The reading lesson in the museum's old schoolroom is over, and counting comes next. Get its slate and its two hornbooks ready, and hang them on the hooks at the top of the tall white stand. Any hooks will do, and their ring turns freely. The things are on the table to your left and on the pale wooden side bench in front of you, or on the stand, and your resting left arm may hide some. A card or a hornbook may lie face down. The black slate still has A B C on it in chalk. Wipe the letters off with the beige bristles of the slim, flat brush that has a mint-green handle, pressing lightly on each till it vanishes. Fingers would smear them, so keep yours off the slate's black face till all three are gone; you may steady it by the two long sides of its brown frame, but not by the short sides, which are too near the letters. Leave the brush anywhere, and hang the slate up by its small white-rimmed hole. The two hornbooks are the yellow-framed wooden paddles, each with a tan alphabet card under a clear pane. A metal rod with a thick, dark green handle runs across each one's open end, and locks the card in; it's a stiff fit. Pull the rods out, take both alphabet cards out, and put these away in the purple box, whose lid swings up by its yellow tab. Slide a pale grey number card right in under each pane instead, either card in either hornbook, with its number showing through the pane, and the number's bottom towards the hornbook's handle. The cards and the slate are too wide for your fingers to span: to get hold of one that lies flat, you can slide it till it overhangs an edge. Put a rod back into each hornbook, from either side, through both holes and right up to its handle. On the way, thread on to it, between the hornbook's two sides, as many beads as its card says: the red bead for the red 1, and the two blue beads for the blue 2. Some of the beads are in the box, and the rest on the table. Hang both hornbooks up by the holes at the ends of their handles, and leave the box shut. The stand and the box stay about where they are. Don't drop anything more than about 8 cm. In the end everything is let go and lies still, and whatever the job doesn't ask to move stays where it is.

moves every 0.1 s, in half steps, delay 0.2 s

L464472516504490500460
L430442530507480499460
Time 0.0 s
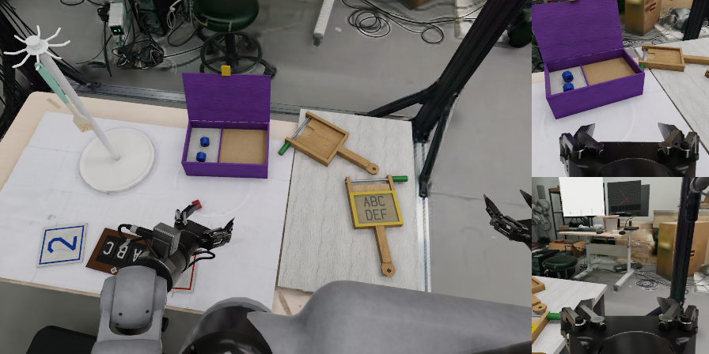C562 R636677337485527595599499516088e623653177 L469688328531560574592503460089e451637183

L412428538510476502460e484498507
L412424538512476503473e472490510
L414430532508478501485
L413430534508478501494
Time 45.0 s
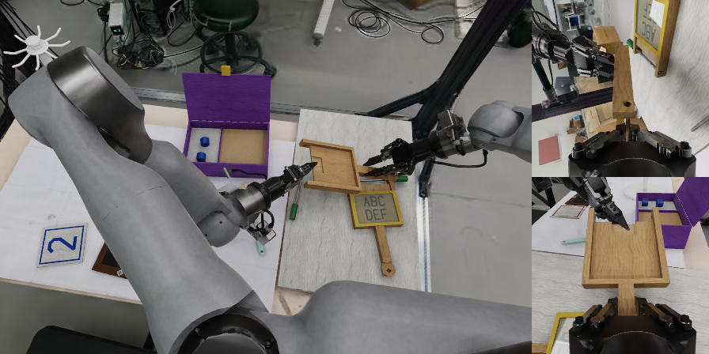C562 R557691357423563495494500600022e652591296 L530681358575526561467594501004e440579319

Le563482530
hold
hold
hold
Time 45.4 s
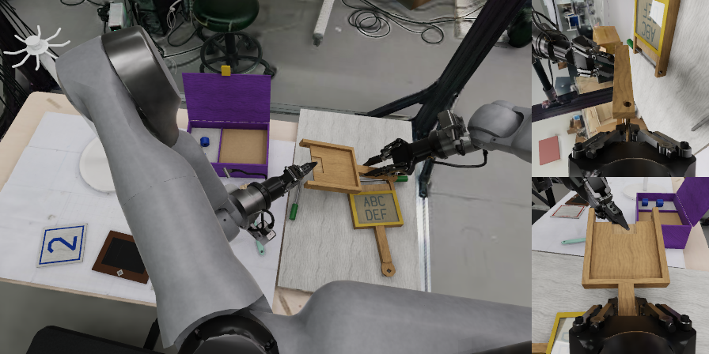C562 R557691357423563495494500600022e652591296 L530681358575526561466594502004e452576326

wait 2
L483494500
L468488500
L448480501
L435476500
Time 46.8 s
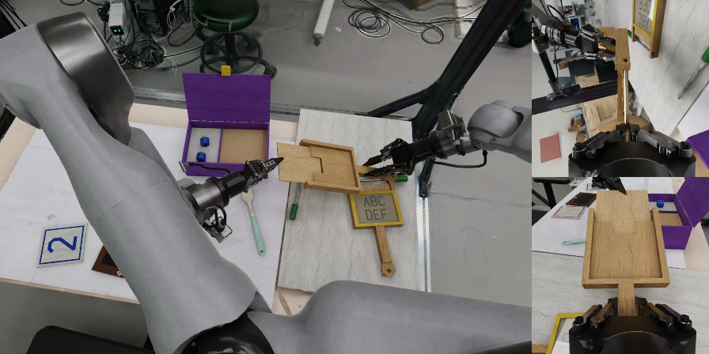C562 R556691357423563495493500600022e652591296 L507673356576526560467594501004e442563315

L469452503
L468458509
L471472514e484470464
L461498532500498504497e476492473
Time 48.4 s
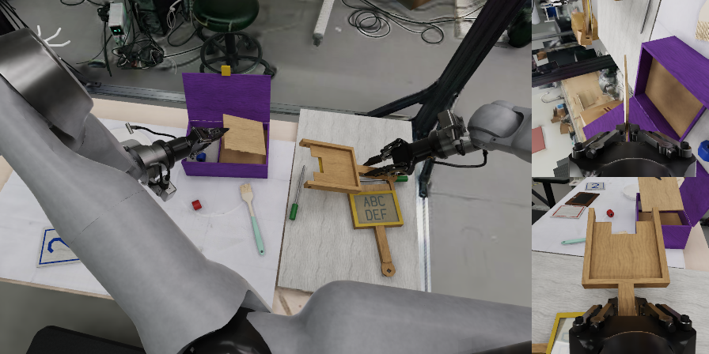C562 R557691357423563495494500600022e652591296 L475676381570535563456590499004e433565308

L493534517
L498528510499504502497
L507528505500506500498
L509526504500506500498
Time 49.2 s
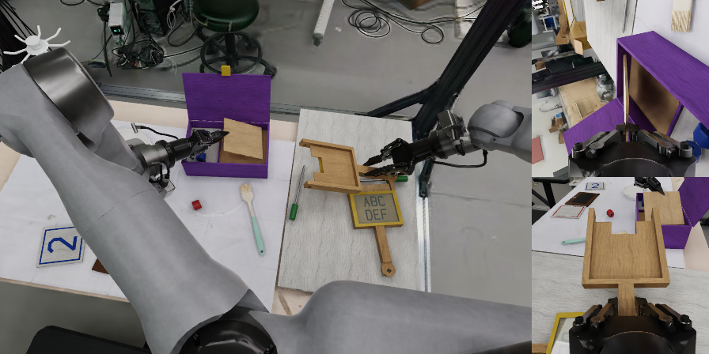C562 R557691357423563495494500600022e652591296 L475687384573536558455589501004e434575314

L503512503e492518499
L505512504501504498498e491518496
L502512505
L500510504
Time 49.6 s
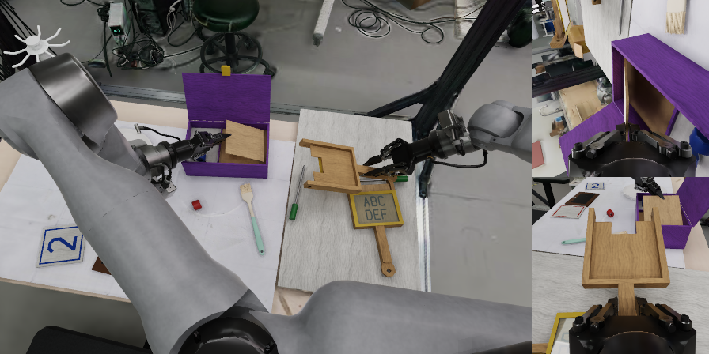C562 R557691357423563495494500600022e652591296 L476689384574536557455589503004e434577314

L500504500
hold
hold
hold
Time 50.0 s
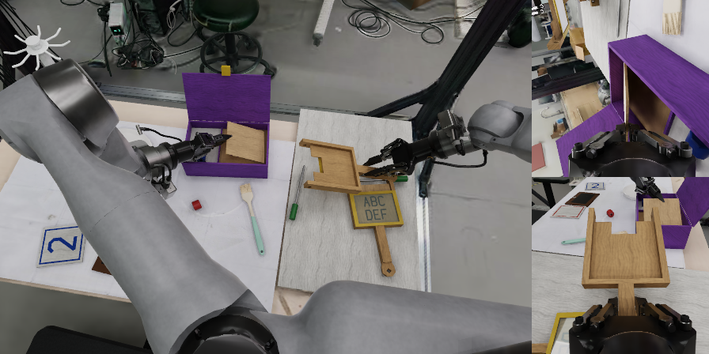C562 R557691357423563495494500600022e652591296 L476691385575535556455589503004e434580315

L499500502500500500514
L499500502500500500513
L499500502500500500510
hold
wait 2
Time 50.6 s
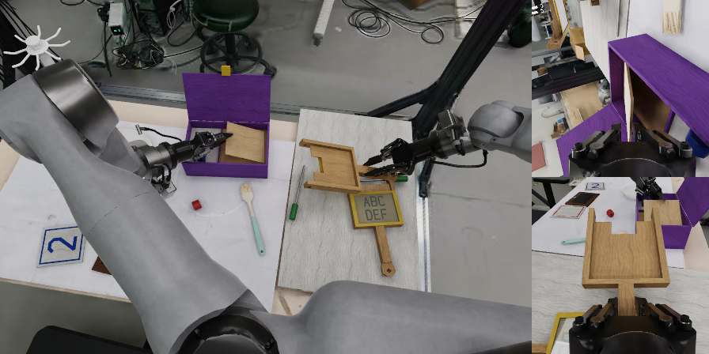C562 R557691357423563495494500600022e652591296 L476691385575535556455589503015e434579314

hold
L487494501500494500500
L474486500500490500500
L468484500500488500500
L468484500500486500500
L477480488495484502500
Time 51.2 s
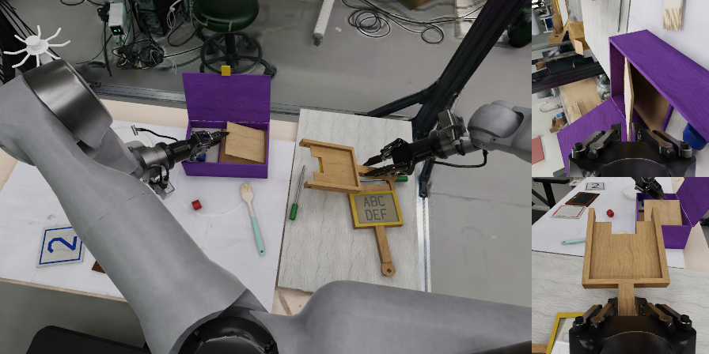C562 R557691357423563495494500600022e652591296 L473689385573535559456590501015e432577313

L483478478488482502500
L489472463482476501500
L489474452478472502500
L486484438477474504485
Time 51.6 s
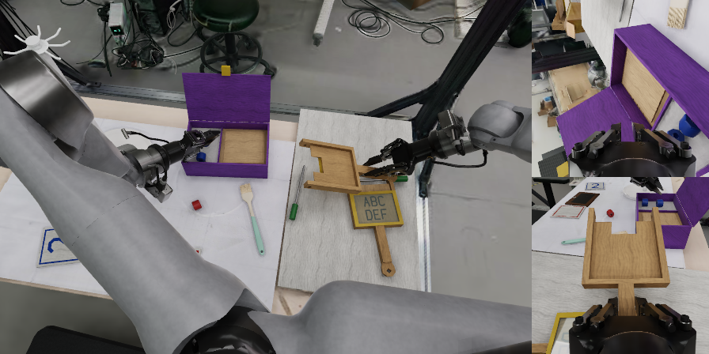C562 R557691357423563495494500600022e652591296 L467686383564540566454589490015e430570308

L477494435476476506485
L469508432474478505493
L470514434476482506500
L475512449483486506500
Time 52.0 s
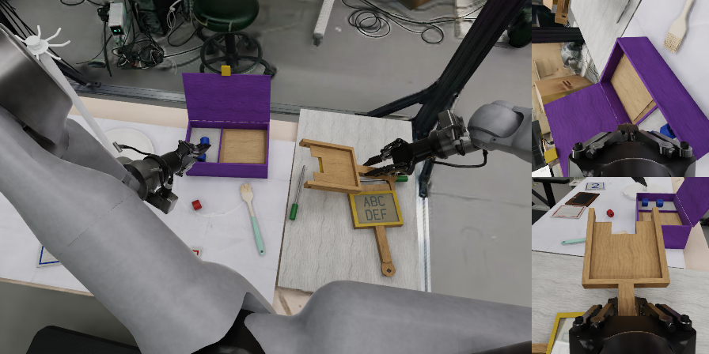C562 R557691357423563495494500600022e652591296 L463684371549553569456583467000e433556302

L475512449483486506500
L467516442478482506500
L473514448483486504500
L475514449483486504500
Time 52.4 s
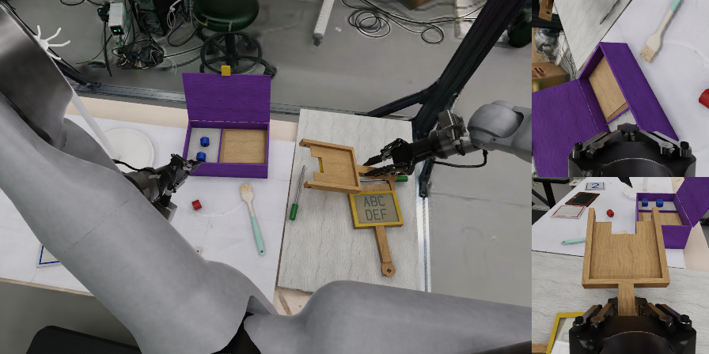C562 R557691357423563495494500600022e652591296 L456687361539565565457575450000e437549301

L465520441478482506500
L474514451483486506500
L473514450483486506500
L467516442478484506500
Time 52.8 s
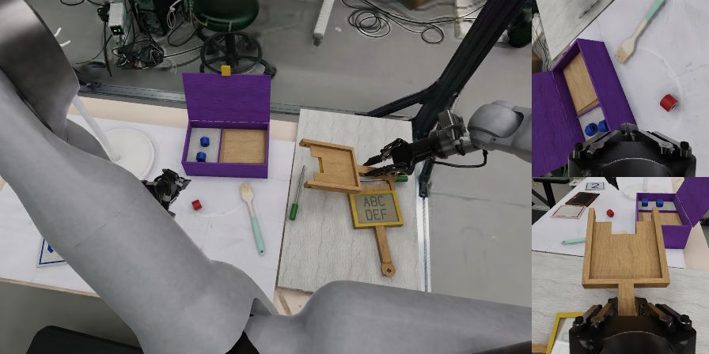C562 R557691357423563495494500600022e652591296 L450691350529575560461566436000e440545301

L473512450483486506500
L473512450483486504500
L468518440481482505500
L473514450483486506500
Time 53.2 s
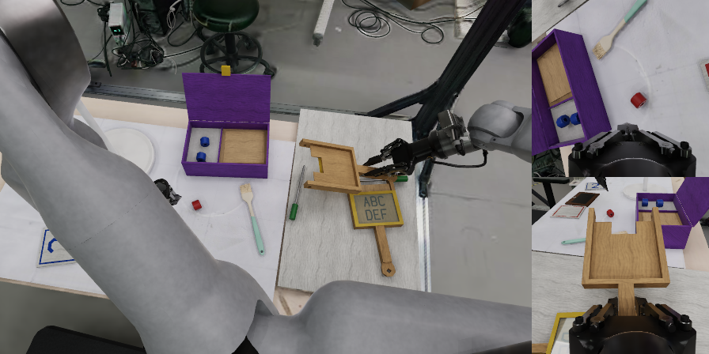C562 R557691357423563495494500600022e652591296 L445694340520583552466556424000e444542302

L475514449483486506500
L470516447482484508500
L474516447481486505500
L485508468488494502500
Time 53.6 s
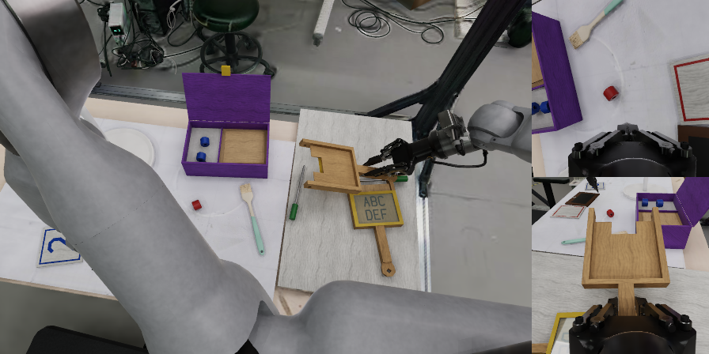C562 R557691357423563495494500600022e652591296 L438698330511590543473544414000e447541303

L486506477492494503500
L483508474492492503500
L485508473492494503500
L487506473492494503500
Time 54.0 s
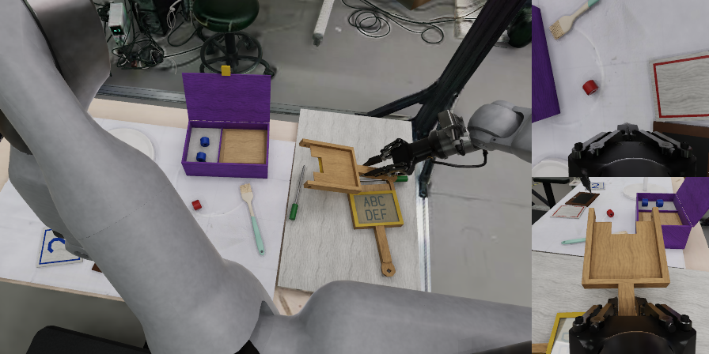C562 R557691357423563495494500600022e652591296 L435700324507593536478536410000e449541304

L491504479493494501500
L491504484493496501500
L491504486495496502500
L490504487
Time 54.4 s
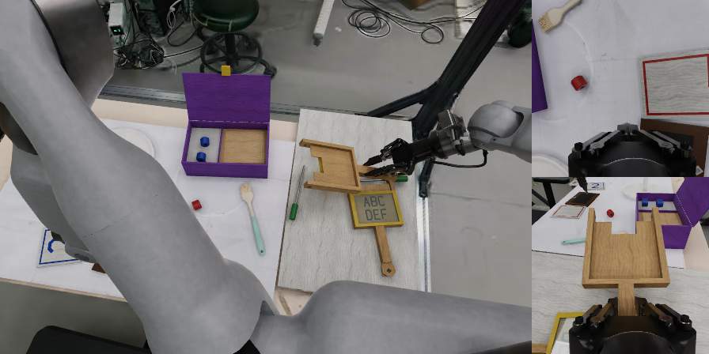C562 R557691357423563495494500600022e652591296 L433701320505595531481531407000e449542305

L491504486495496502500
L491504486495496502500
L496500494
hold
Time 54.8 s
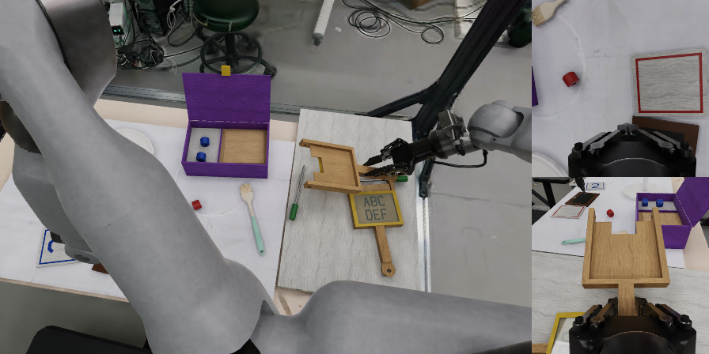C562 R557691357423563495494500600022e652591296 L431702317503596528483528406000e450542306

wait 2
L522518500
L546536503
L568546502
L543528500
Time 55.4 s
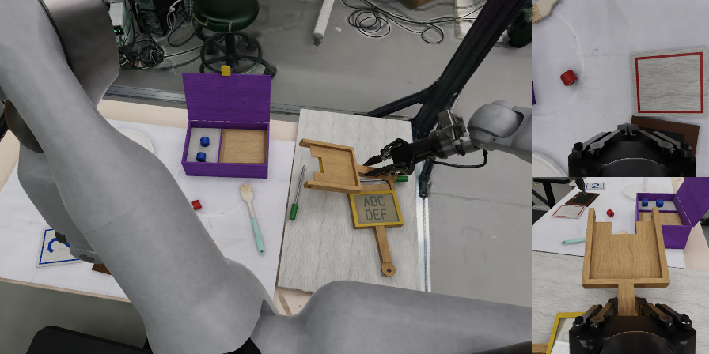C562 R557691357423563495494500600022e652591296 L433704318501596528483528406000e450543307

L535528499
L532536500
L527534498
L512524496
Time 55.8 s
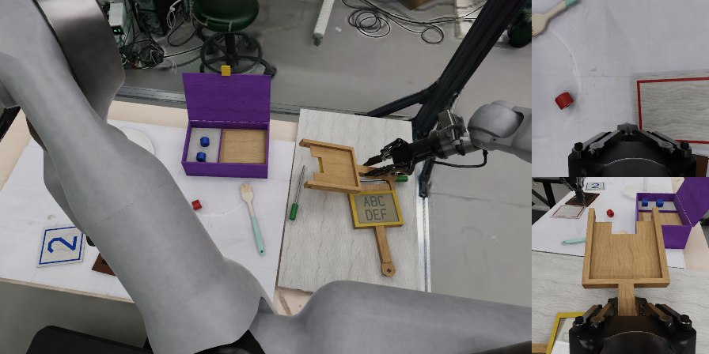C562 R557691357423563495494500600022e652591296 L441711318502596528483528406000e447549310

L499512491
L499506482
L495502464
L494502446
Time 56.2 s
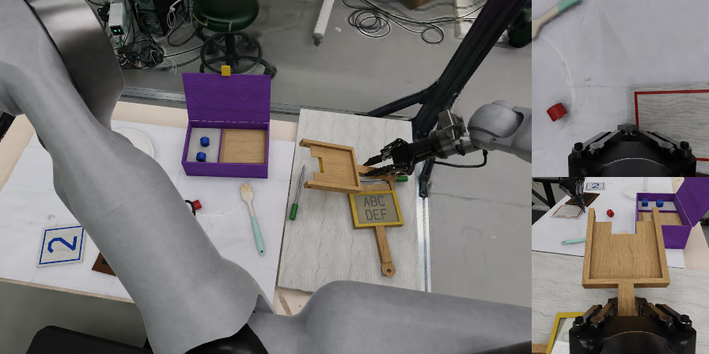C562 R557691357423563495494500600022e652591296 L444715317502596529483529406000e445554311

L494502439
L494502439
L496504447
L495504453
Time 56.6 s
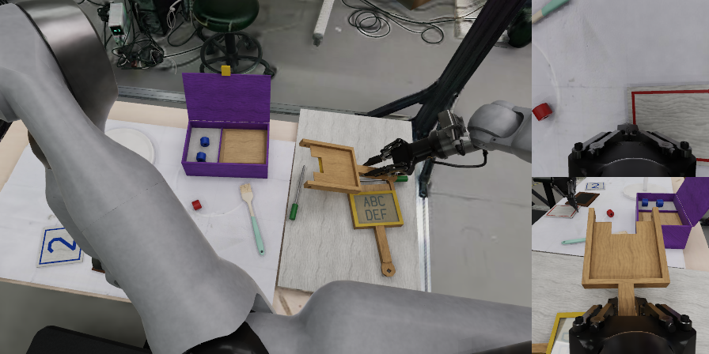C562 R557691357423563495494500600022e652591296 L443715309502596529483529406000e443555311

L496502457
L496502457
L498492473
L499482487
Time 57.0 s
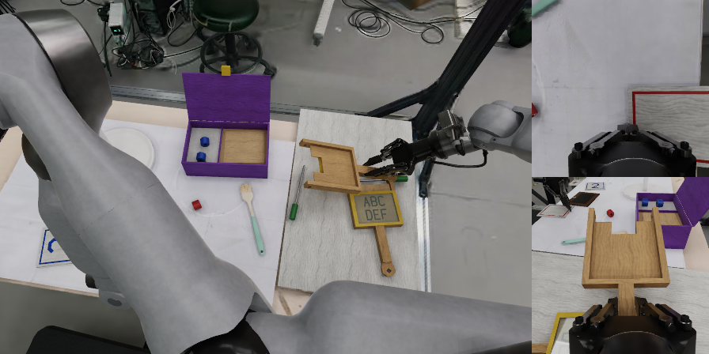C562 R557691357423563495494500600022e652591296 L442715303502596529483529406000e441557311

L500480496502500501530
L499484491504500500530
L496488462512498496523
L493490437521496496506
